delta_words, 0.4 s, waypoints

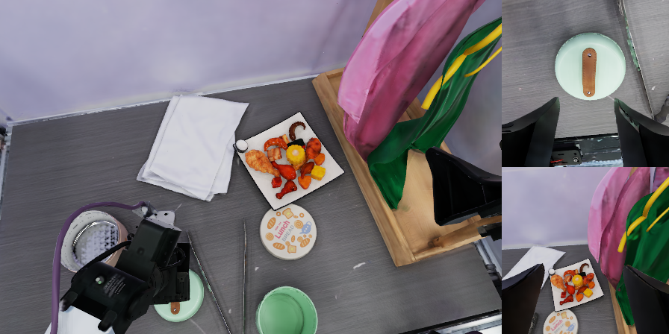R 241 298 161, -20 -3 98, 97 9 20, 88. L -163 669 63, -1 96 29, 100 0 3, 57. Camera 769, 0 90 43, 100 0 0

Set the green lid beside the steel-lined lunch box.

R right 0 L right 7 down 53 away 6 tipaway 1 ccw 1 tipright 1 open 1
